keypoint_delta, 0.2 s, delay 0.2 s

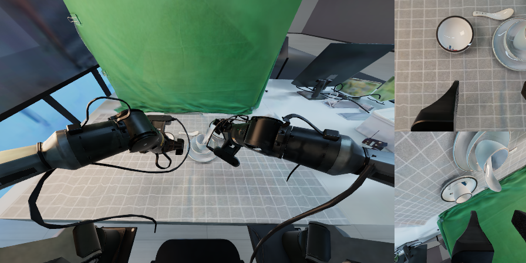R 118 311 288, -4 71 70, -86 -39 34, 56. L -111 352 240, 0 90 43, 100 2 -4, 92. Camera 527, 2 73 68, 100 -2 0

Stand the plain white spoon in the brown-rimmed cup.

done
